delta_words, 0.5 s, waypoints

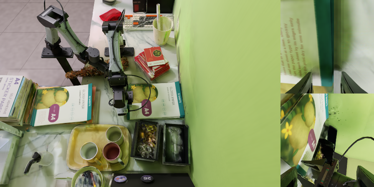R -110 905 566, 87 21 -45, 23 -97 0, 71. L -69 986 426, 21 97 -11, -98 20 -4, 35. Camera 1014, 0 89 45, 100 0 0

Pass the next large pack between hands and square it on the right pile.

R up 1 tipaway 0 open 1 L left 1 down 4 away 15 tipaway 4 tipleft 1 close 1
